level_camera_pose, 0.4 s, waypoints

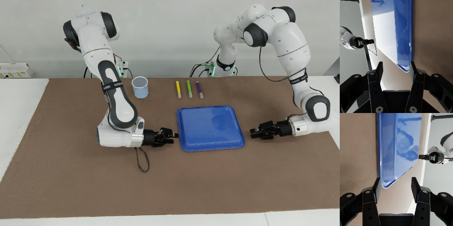R 35 815 431, 89 41 18, 40 -91 7, 53. L 419 820 463, -92 40 0, 40 92 -2, 53. Camera 875, 1 81 58, 100 -2 0
R509704358589541518540409507053 L605705366408540500540592498053

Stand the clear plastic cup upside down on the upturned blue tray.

R509705358590540518539408508052 L607705366408540500540592499052
